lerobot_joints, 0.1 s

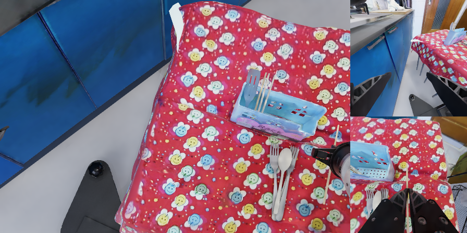R joints 20 -23 -51 -99 114 26 -21, 465 -343 78, 45 4 -89, 10 -99 1, 3. L joints 130 -76 -150 -123 -9 28 -70, 257 404 158, 77 -30 -56, -37 -93 -1, 82. Camera 158 -62 950, 29 11 -95, 34 -94 0
{"right_j1.pos": 20.1, "right_j2.pos": -23.0, "right_j3.pos": -50.9, "right_j4.pos": -98.8, "right_j5.pos": 113.8, "right_j6.pos": 26.1, "right_j7.pos": -20.9, "right_grip.pos": 4, "left_j1.pos": 130.2, "left_j2.pos": -75.7, "left_j3.pos": -149.8, "left_j4.pos": -122.5, "left_j5.pos": -9.2, "left_j6.pos": 28.5, "left_j7.pos": -70.3, "left_grip.pos": 100}

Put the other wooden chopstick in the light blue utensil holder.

{"right_j1.pos": 23.1, "right_j2.pos": -14.6, "right_j3.pos": -51.6, "right_j4.pos": -108.8, "right_j5.pos": 105.8, "right_j6.pos": 19.3, "right_j7.pos": -23.3, "right_grip.pos": 0, "left_j1.pos": 130.2, "left_j2.pos": -75.7, "left_j3.pos": -149.8, "left_j4.pos": -122.5, "left_j5.pos": -9.2, "left_j6.pos": 28.5, "left_j7.pos": -70.3, "left_grip.pos": 100}
